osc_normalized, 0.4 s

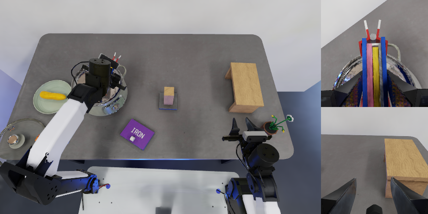R 249 -288 200, 96 3 -26, 4 -100 1, 44. L 419 234 248, 79 9 -61, -26 -84 -47, 28. Camera -2 10 855, 41 1 -91, 4 -100 0

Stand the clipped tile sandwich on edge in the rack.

[0.000, 0.000, 0.000, 0.000, 0.000, 0.000, 0.00, 0.053, 0.316, -0.035, -0.405, 0.377, 0.363, 1.00]
